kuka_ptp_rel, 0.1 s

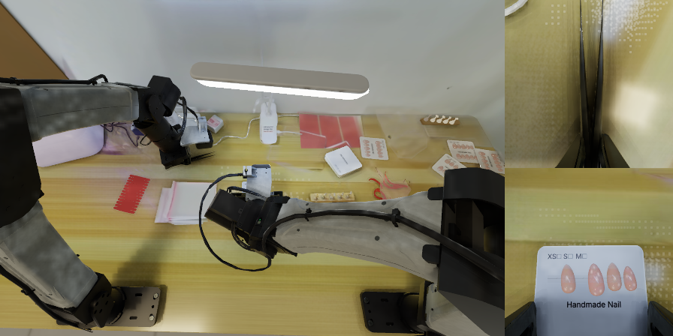R joints 67 112 60 -18 35 58, 243 11 15, 64 3 -77, 5 -100 0, 72. L joints -12 113 72 -44 9 58, 354 209 14, 5 -16 -99, -94 -34 1, 12. Camera 41 12 558, 47 2 -88, 2 -100 -1

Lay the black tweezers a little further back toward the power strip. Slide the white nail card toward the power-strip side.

R: PTP_REL {A1 0.00, A2 -0.02, A3 0.06, A4 -0.03, A5 -0.19, A6 0.02}
R: GRIP(68.6)
L: PTP_REL {A1 0.11, A2 0.10, A3 0.09, A4 0.23, A5 0.16, A6 0.11}
L: GRIP(8.5)
